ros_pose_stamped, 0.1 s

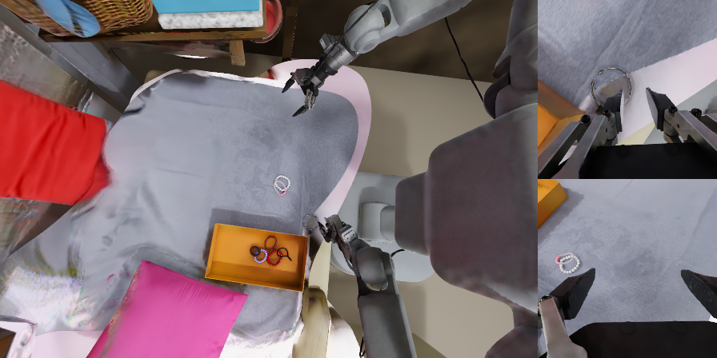R 417 -333 235, 55 33 -77, 50 -86 -1, 100. L 212 45 52, 26 -34 -90, -78 -63 2, 27. Camera 421 86 915, 3 -21 -98, -99 -15 0
right_pose: {position: {x: 0.4166, y: -0.3334, z: 0.2349}, orientation: {x: -0.908, y: -0.243, z: -0.329, w: 0.092}}
right_gripper: {position: 0.0997}
left_pose: {position: {x: 0.2120, y: 0.0450, z: 0.0520}, orientation: {x: 0.881, y: -0.419, z: 0.195, w: 0.102}}
left_gripper: {position: 0.0268}

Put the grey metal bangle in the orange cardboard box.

right_pose: {position: {x: 0.4168, y: -0.3335, z: 0.2347}, orientation: {x: -0.908, y: -0.243, z: -0.328, w: 0.092}}
right_gripper: {position: 0.1002}
left_pose: {position: {x: 0.2223, y: 0.0380, z: 0.0188}, orientation: {x: 0.880, y: -0.423, z: 0.194, w: 0.096}}
left_gripper: {position: 0.0261}
